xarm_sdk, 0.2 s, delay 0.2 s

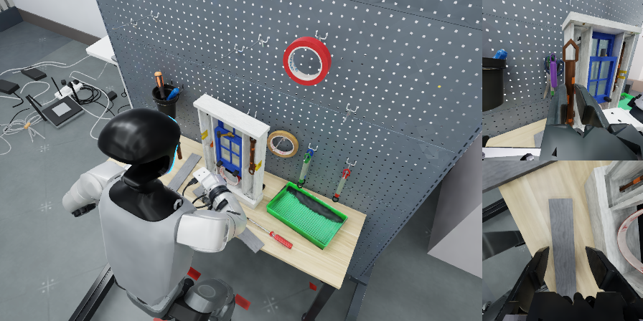R 265 49 47, 21 32 -92, 94 -34 9, 56. L 282 186 239, 89 -39 23, -40 -92 0, 14. Camera -223 -360 1014, 55 32 -77, 51 -86 0
right.set_servo_cartesian([264.8, 48.9, 46.9, 174.4, -21.8, 72.4])
right.set_gripper_position(586)
left.set_servo_cartesian([281.7, 185.8, 239.4, 0.4, -76.8, 155.9])
left.set_gripper_position(143)

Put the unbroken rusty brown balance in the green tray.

right.set_servo_cartesian([282.6, 89.9, 66.0, 162.2, -37.4, 70.2])
right.set_gripper_position(445)
left.set_servo_cartesian([281.7, 186.0, 239.6, 0.3, -76.8, 156.0])
left.set_gripper_position(0)
